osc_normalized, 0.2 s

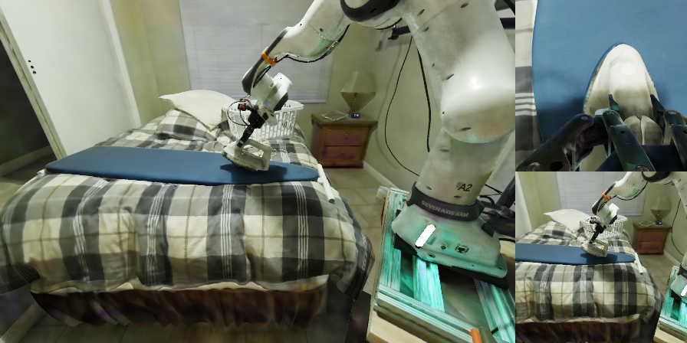R 715 -136 167, 49 27 -83, 47 -88 -1, 32. Camera 150 585 493, 48 -74 -46, -84 -55 1

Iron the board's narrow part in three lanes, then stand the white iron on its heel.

[0.061, 0.029, -0.012, -0.003, 0.005, 0.003, 1.00]
